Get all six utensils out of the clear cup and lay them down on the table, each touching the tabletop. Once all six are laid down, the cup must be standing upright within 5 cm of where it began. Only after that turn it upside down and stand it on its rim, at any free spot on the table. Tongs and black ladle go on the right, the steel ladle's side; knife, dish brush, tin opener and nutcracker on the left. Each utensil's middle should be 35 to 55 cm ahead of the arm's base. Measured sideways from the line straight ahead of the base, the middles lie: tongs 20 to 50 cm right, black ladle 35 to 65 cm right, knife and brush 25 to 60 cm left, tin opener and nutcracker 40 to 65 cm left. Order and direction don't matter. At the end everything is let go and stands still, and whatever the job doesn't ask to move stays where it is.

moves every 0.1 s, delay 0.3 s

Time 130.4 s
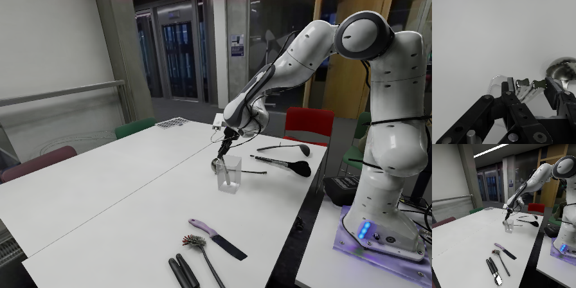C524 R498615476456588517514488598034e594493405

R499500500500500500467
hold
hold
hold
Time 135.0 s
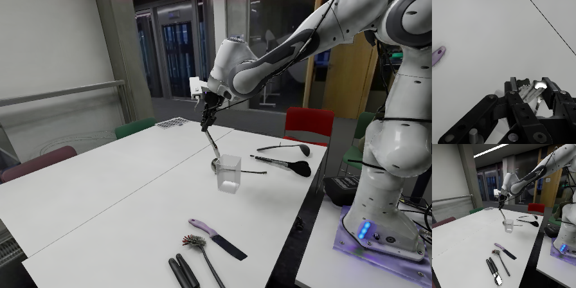C524 R482571450464590524482468593033e612486393

R483512464508487494490
R483514462508486493490
R483515461509485493490
R485514464509486493490
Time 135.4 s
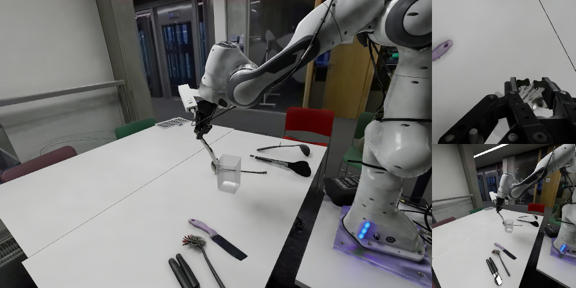C524 R476575437467590528466461585033e608487392

R485515461509486493490
R485517460509486493490
R486516463508487493490
R486518461509486493490
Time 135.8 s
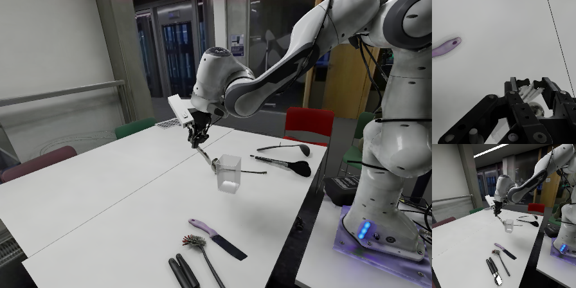C524 R472579426469590532452456576033e604488391

R486519460509485493490
R488518462509486493490
R488520460509485493490
R488521459509485492490
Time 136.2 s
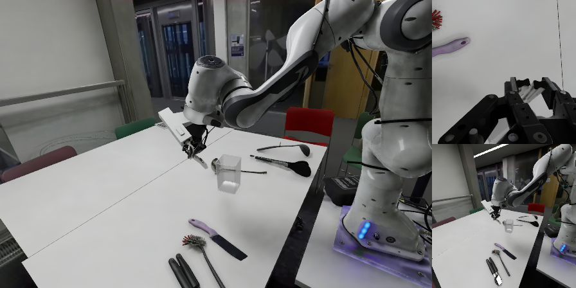C524 R469583416471589536440454566033e600489391

R489519462509486493490
R489521460509485493490
R489522459510485492490
R491521462509486492490
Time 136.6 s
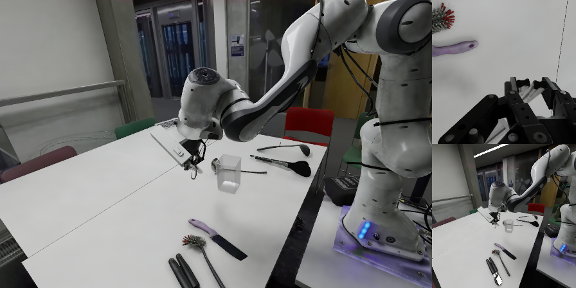C524 R465589404472587541428453551033e594491389

R491523460509485492490
R491524459510484492490
R492523462509484492490
R492525461510484491490
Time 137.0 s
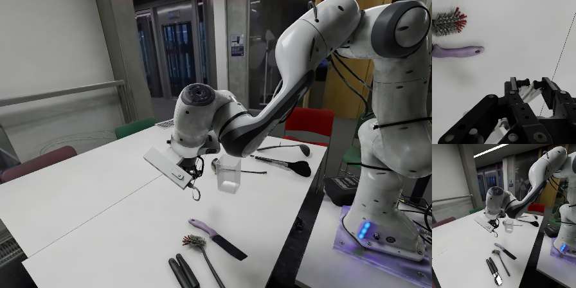C524 R463594394472585544420454538033e589494387

R492526459510483491490
R492524462510484491490
R493526460510483491490
R493527460511482490490
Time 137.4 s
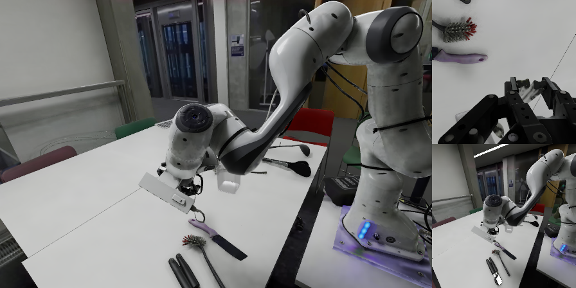C524 R461602382471582549413456521033e582498384

R494525463510483490490
R495527461510483490490
R495529460511482490490e480521476
R495527463511483490490e482520476
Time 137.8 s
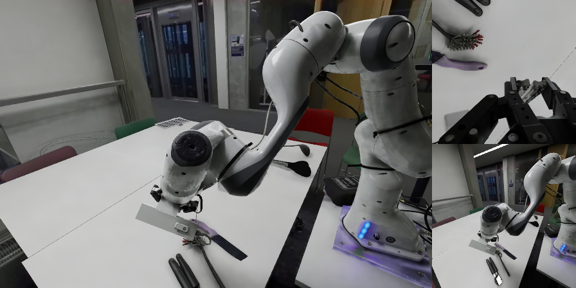C524 R459609372470580552408461505033e576502380

R496529462511483490490
R495530461512482490490
R495528465511483491490
R495530465512483490490
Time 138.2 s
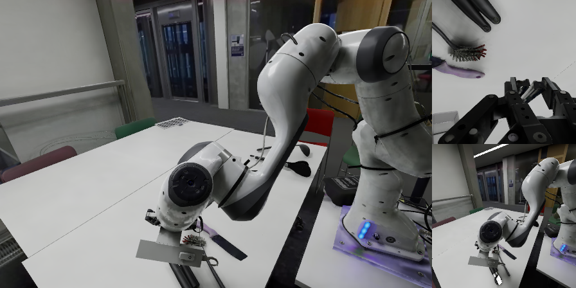C524 R458616361468577555406469489033e571508375

R496532464512482490490
R496530466512483491490
R497532465512483491490
R498534464512483490490
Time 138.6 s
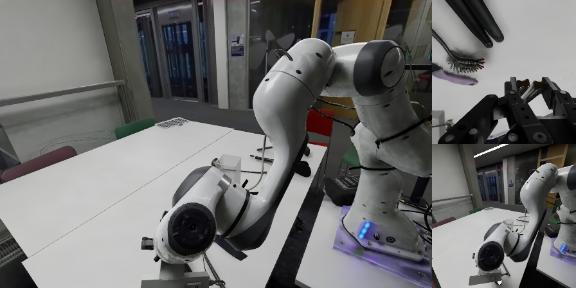C524 R457624351465574557406477473033e566514369

R498533465512483490490
R498536465511484491490
R498538465510485491490
R499539465510486492490
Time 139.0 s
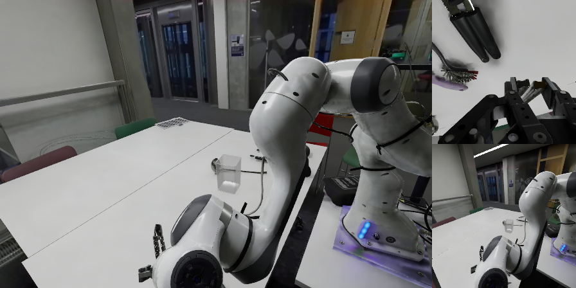C524 R456632343463572559409485461033e562521365

R499539468509488493490
R499537472508490494490
R499533476507491495490
R499528480506492496490
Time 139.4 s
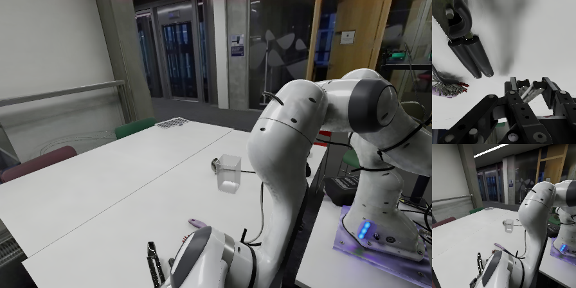C524 R456642334461570560413493451033e559530359

R499519486505494496490
R500516489505495497490
R500514491504495497490
R501514492504495497490
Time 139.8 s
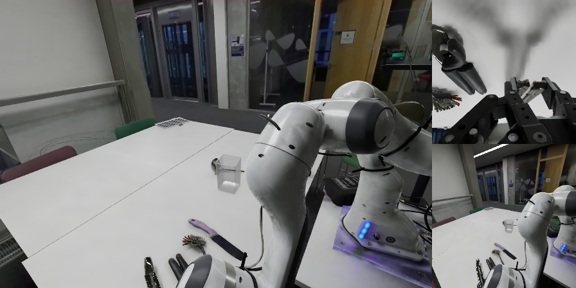C524 R456651329460569560415496448033e557538355

R502514492504495497490
R503514492504495497490
R503514491504494497490
R504514491504494497490
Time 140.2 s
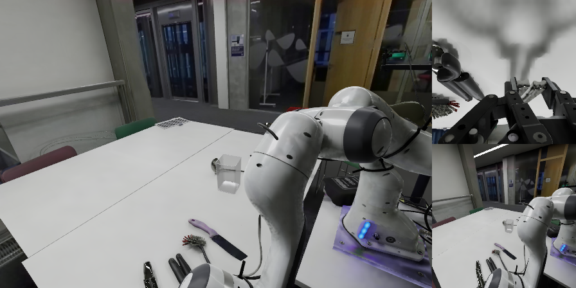C524 R455653328460569560415496448033e556541354

R504513491504495497490
R505511492503495497490
R505510492503495497490
R505509493503495497490
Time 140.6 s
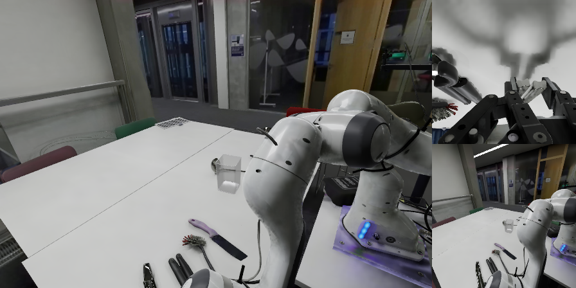C524 R454655327460569561415496448033e556543353

R505508493503495497490
R505508493503495497490
R505507493502496497490
R503505495501497498490
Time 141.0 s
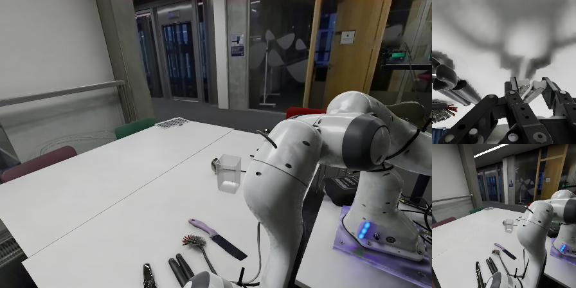C524 R455656327460569561415497447033e556544352

R502502497
hold
hold
hold
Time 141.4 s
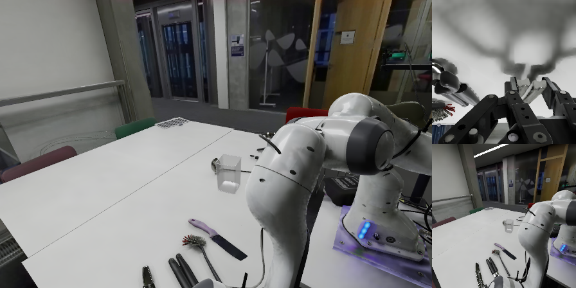C524 R456658325459567561417500444033e556545351

hold
hold
hold
hold
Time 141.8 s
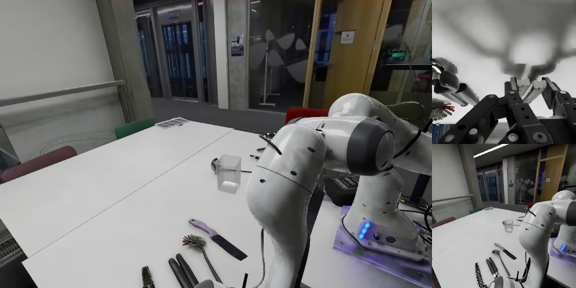C524 R456657325459568561417500444033e556545351

hold
hold
R501500501500500500520
R501500501500500500520
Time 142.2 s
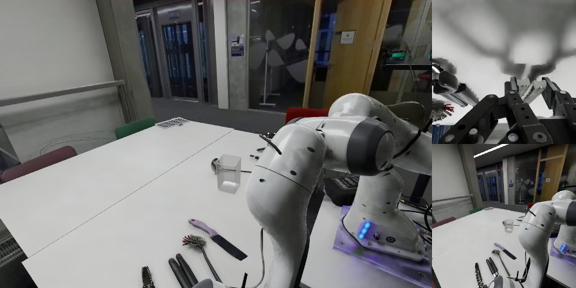C524 R455658325459568561417500444033e556545351

R501500501500500500520
R501500501500500500513
R502500501500500500505
hold
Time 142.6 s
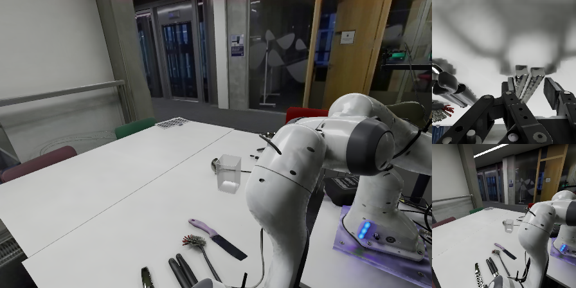C524 R455658325459568561417500444051e556545351

hold
hold
hold
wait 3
R500489501
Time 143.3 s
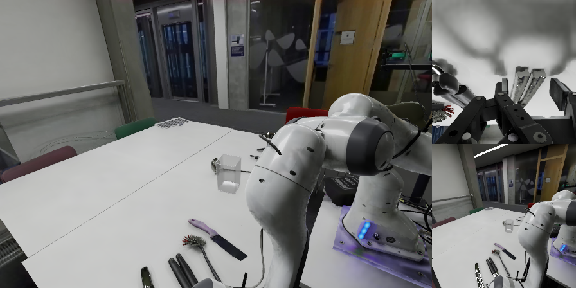C524 R456658325459568561417500444053e556545351

R501480502
R505464512501502500500
R511451522502503500500
R518443535503507499500
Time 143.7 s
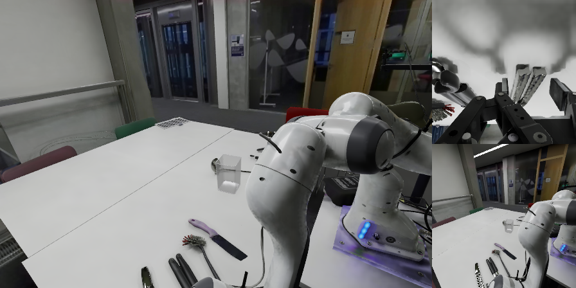C524 R455655326459568560417499444053e557541352

R525439545505509499500
R530440553506512499500
R533443557507514499500
R536448560507515499500
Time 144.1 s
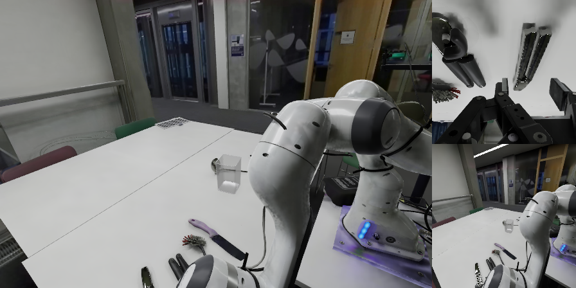C524 R457642333461567563415499448053e560532356

R536452561507516500500
R533460555506514500500
R529466549506513501500
R526470544505511501500
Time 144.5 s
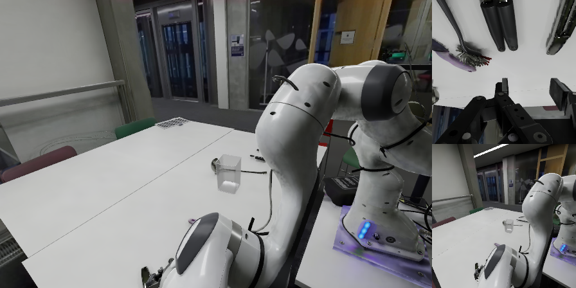C524 R466625352472563572408503462053e566518362

R519478530504509501500
R518480530504509501500
R518479532505509501500
R519478536505510501500
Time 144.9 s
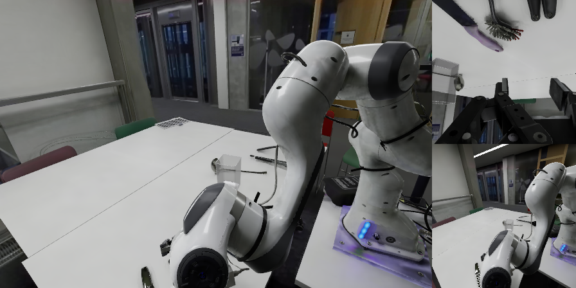C524 R473617365480561577404505471053e570511367

R515481528504508501500
R516481530504509501500
R517480532504509502500
R519479537505510502500
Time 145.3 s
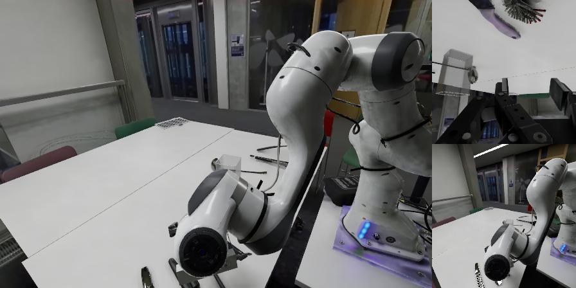C524 R477613375486558580402506479053e573507370

R515482529504508501500
R515483530504509501500
R516483532504509501500
R518482537505510501500
